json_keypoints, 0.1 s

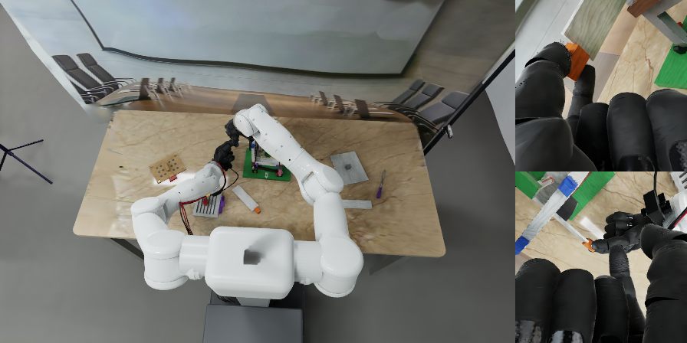R 518 98 260, -43 31 -85, -90 -18 39, 24, tips 8 -129 187, 11 -163 188, -3 -130 114, 11 -124 105, 25 -126 96. L 614 123 129, 67 -54 51, 59 -4 -81, 15, tips -9 144 198, -11 156 185, -25 138 99, -4 131 97, 12 130 94. Camera -166 -34 1308, 47 3 -88, 5 -100 -1
{"right": {"points": [569.6, 60.9, 362.1, 537.7, 101.7, 251.6, 498.0, 93.9, 269.0], "thumb": [8.3, -129.2, 187.0], "index": [10.6, -162.8, 187.9], "middle": [-3.4, -130.3, 114.1], "ring": [11.1, -123.9, 105.2], "little": [25.0, -126.5, 96.5]}, "left": {"points": [534.1, 187.9, 67.4, 624.4, 122.5, 115.1, 603.9, 124.0, 143.3], "thumb": [-9.3, 143.8, 197.9], "index": [-10.7, 156.5, 184.5], "middle": [-24.7, 138.2, 98.8], "ring": [-3.8, 130.5, 97.4], "little": [11.7, 129.6, 93.7]}}

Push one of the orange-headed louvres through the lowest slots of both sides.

{"right": {"points": [569.5, 61.0, 362.1, 538.7, 101.8, 251.0, 496.8, 93.6, 269.4], "thumb": [8.5, -129.3, 186.9], "index": [10.8, -162.5, 187.7], "little": [24.9, -126.5, 96.4]}, "left": {"points": [532.5, 179.7, 66.6, 618.1, 114.1, 120.1, 606.4, 115.0, 136.2], "thumb": [-9.9, 144.2, 197.8], "index": [-11.0, 157.0, 184.8]}}
